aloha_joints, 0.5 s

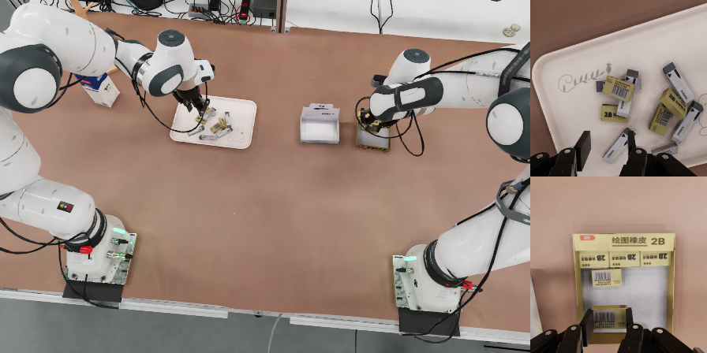R joints 18 14 0 -136 3 150 22, 476 -363 63, -2 -1 -100, -7 -100 1, 38. L joints -11 15 -16 -134 11 150 -17, 473 288 84, 4 -1 -100, -31 -95 0, 42. Camera -210 -8 1085, 41 2 -91, 9 -100 2
[-0.191, 0.257, -0.278, -2.338, 0.195, 2.617, -0.298, 0.48, 0.315, 0.240, 0.000, -2.380, 0.045, 2.614, 0.380, 0.44]

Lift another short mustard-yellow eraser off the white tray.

[-0.250, 0.288, -0.228, -2.259, 0.154, 2.560, -0.685, 0.47, 0.300, 0.364, 0.023, -2.335, 0.083, 2.682, 0.359, 0.00]
